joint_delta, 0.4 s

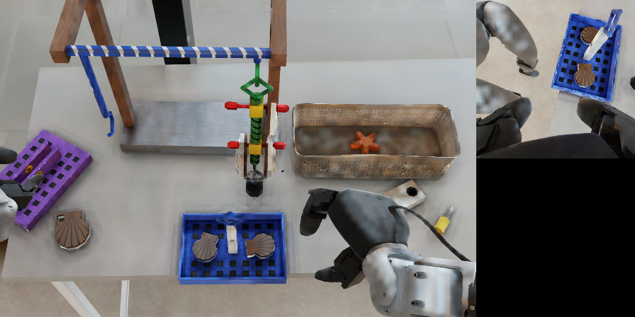R joints -64 -61 90 -32 50 43 -48, 272 -66 83, -13 55 -83, 95 31 5, 46, tips -23 70 126, -21 125 117, -53 60 57. L joints -48 69 -70 27 -76 22 40, 375 339 80, 59 -36 -72, 58 81 6, 45, tips 4 55 129, 5 110 133, 42 40 58. Camera -3 -1 702, 55 5 -83, 6 -100 -2

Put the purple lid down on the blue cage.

R500500500500500500500506t500501500i500499500m500500500 L474457494601498547471497t500499500i500500500
